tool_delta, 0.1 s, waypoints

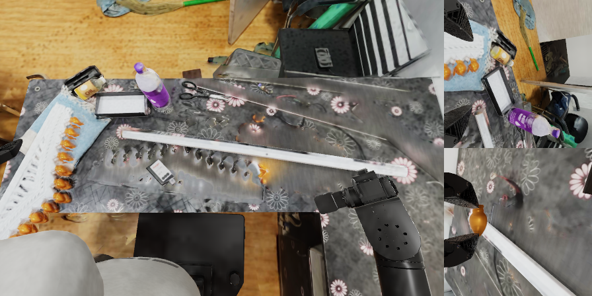R 456 709 80, 53 83 18, -32 0 95, 39. L -590 600 213, 37 57 74, 90 -1 -44, 92. Camera 854, 0 96 26, 100 0 0

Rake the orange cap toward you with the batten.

R512516500500500500461
